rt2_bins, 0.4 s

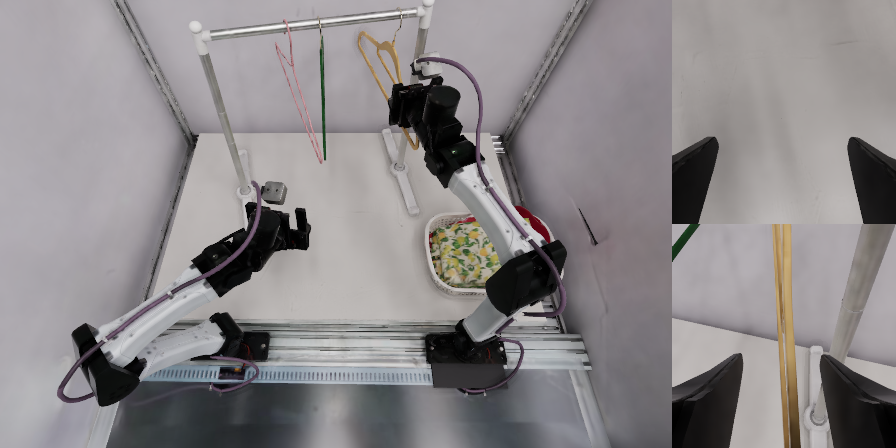R 493 -125 392, 96 25 -8, 25 -97 0, 51. L 248 142 222, 85 -26 -46, -22 -97 14, 86. Camera -166 12 960, 49 2 -87, 1 -100 -2

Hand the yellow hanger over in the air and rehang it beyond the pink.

0 128 127 128 129 128 127 223 130 126 130 127 126 123 0
